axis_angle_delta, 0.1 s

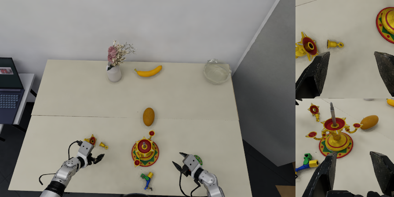R 261 -156 155, 59 69 -43, 76 -65 0, 45. L 290 223 115, 56 -42 -71, -48 -87 14, 62. Camera 72 -42 1107, 46 3 -89, 3 -100 -2

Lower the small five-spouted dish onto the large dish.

right position: 0.0 0.0 0.0; rotation: 0.24 0.57 0.78 0.1; gripper: 4.5
left position: 0.5 3.3 -0.3; rotation: -0.56 -0.43 0.71 8.4; gripper: 6.2
